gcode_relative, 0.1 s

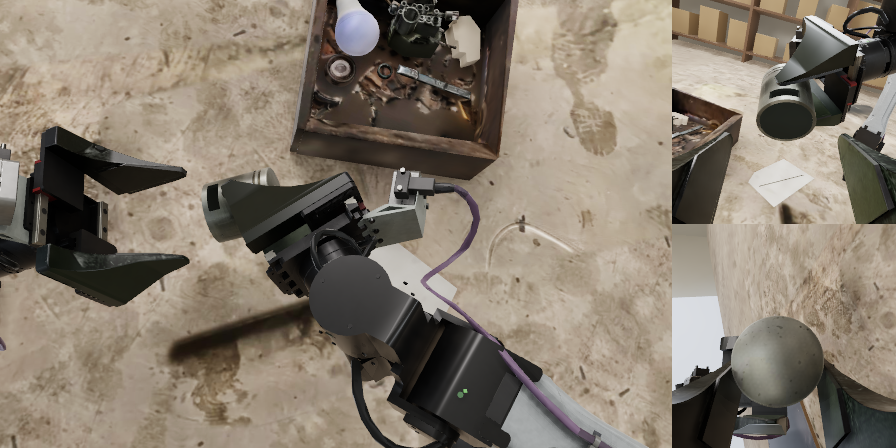R 160 29 292, 67 64 -39, -10 -44 -89, 57. L 130 98 278, 46 -76 46, -89 -39 24, 87. Camera 11 3 866, 27 -9 -96, 30 -94 17

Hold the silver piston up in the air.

T1 G91 G1 X0.0 Y0.0 Z0.0 A0.2 B0.1 C0.0 S15.8
